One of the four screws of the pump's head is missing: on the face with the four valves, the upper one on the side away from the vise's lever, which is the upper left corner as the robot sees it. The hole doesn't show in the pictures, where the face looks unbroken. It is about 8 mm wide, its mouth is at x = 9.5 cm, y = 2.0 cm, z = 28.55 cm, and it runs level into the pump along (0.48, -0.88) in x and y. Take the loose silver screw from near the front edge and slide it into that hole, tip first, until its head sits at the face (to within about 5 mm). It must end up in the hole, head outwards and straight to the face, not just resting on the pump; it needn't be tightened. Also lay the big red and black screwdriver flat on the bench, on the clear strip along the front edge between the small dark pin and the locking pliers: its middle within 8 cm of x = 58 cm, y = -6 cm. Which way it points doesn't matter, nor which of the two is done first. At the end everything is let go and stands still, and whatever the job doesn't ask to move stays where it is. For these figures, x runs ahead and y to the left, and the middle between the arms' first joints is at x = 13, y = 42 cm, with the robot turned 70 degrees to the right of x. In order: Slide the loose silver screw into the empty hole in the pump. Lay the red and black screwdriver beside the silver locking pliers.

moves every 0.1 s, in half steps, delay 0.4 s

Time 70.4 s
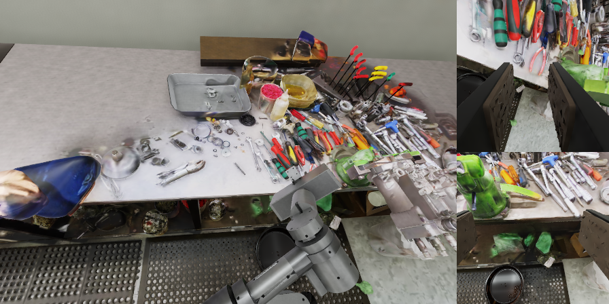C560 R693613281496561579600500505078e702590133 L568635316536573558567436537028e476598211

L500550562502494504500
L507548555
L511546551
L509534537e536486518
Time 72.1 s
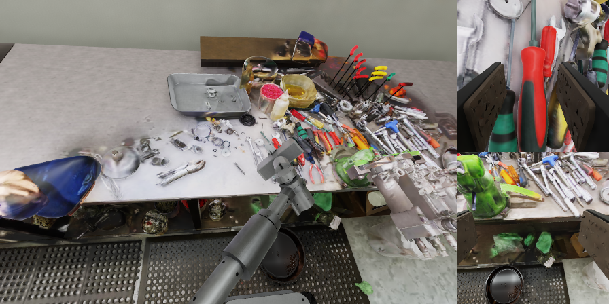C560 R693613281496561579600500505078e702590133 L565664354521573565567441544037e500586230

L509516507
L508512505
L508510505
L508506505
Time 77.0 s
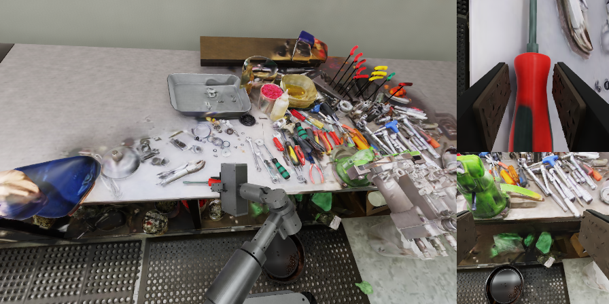C560 R693613281496561579600500505078e702590133 L506671319454579540492451587030e493600212

hold
L500500500500498500514
hold
L502498502502500500496
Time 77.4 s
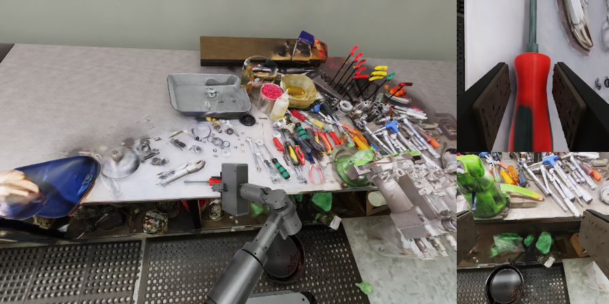C560 R693613281496561579600500505078e702590133 L507671320454579541492450587030e494600211

L500500500500500500490
hold
hold
hold
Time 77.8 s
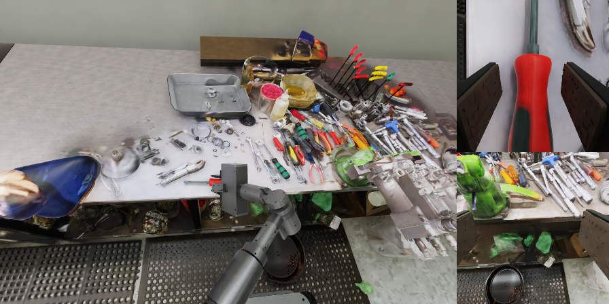C560 R693613281496561579600500505078e702590133 L506671319454579541492450586038e494600211

hold
L500498502500500500510
L500498502500500500510
L504492496
L509484493
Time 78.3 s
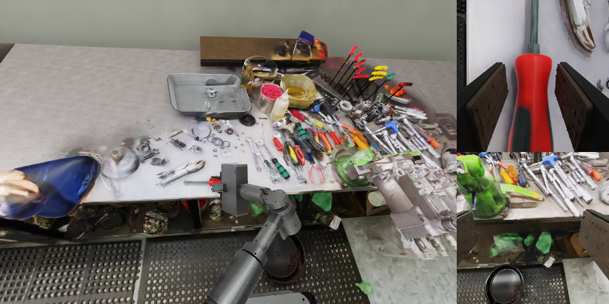C560 R693613281496561579600500505078e702590133 L506671319454579541492450586035e494600211

L515472487
L522462484
L522446482
L520434480
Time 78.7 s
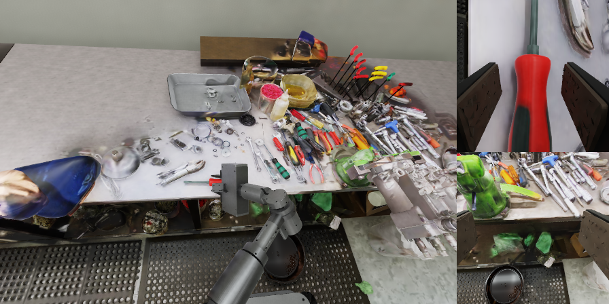C560 R693613281496561579600500505078e702590133 L507669319454579541491450586044e494600211

L520434482
L518436484
L511454489
L507474495
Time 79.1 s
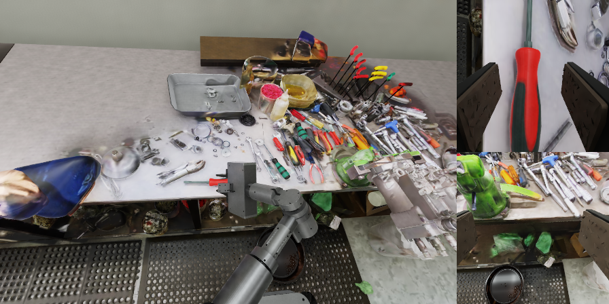C560 R693613281496561579600500505078e702590133 L512658315454579541491450586044e495601210

L504488496
hold
hold
hold
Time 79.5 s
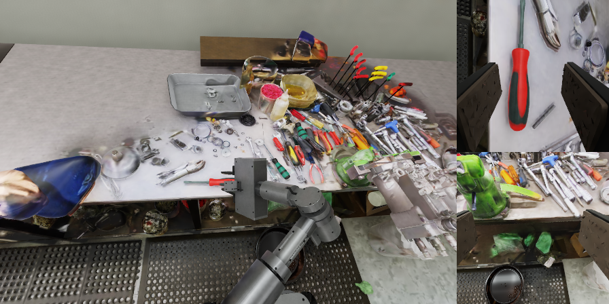C560 R693613281496561579600500505078e702590133 L514648313454579541491450586044e496601209

hold
hold
hold
hold
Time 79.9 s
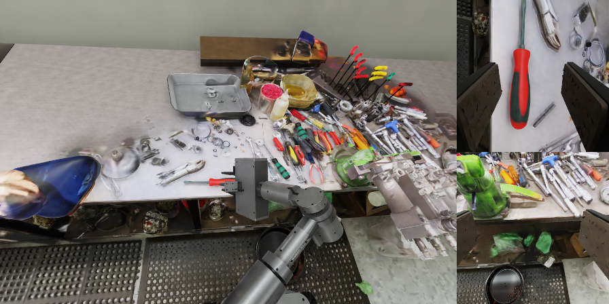C560 R693613281496561579600500505078e702590133 L514648312454579541491451586044e496601209

hold
hold
hold
hold
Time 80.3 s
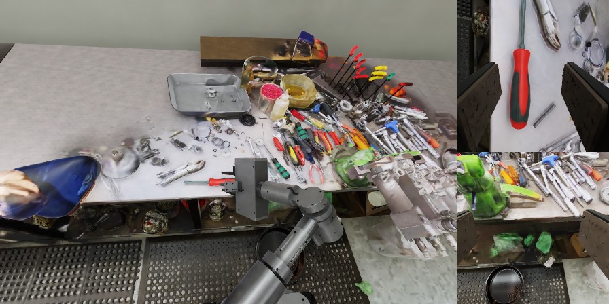C560 R693613281496561579600500505078e702590133 L514648312454579541491451587044e496601209

hold
hold
hold
hold
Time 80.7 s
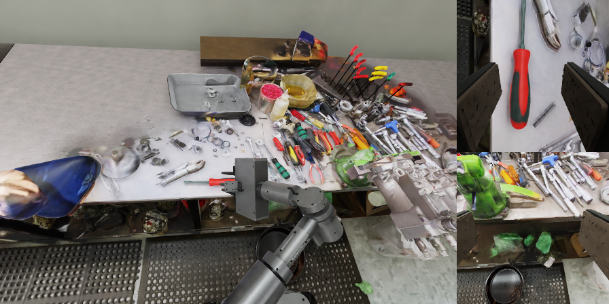C560 R693613281496561579600500505078e702590133 L514648312454579541491451587044e496601209

done
